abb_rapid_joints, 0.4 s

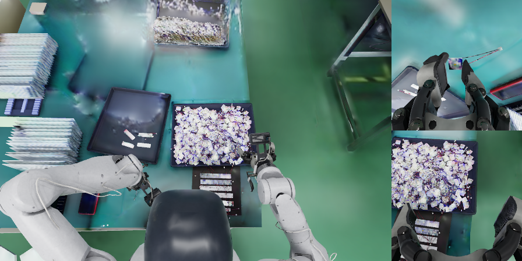R joints -68 -49 84 -135 -55 26 79, 461 -244 222, 82 12 -56, 14 -99 -2, 121. L joints -48 -56 63 -118 60 -40 -8, 333 213 70, 2 -3 -100, -67 74 -4, 18. Camera 79 -21 1220, 41 1 -91, 2 -100 0
T_ROB_R: MoveAbsJ [-68.0,-49.1,83.9,-134.9,-55.2,26.1,78.7], vmax, fine, tool0;
T_ROB_R: g_MoveTo 120.6;
T_ROB_L: MoveAbsJ [-47.6,-56.0,63.0,-118.3,59.8,-39.5,-8.4], vmax, fine, tool0;
T_ROB_L: g_MoveTo 17.6;

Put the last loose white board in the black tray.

T_ROB_L: MoveAbsJ [-46.2,-60.5,59.3,-113.2,47.7,-35.3,-13.4], vmax, fine, tool0;
T_ROB_L: g_MoveTo 10.4;
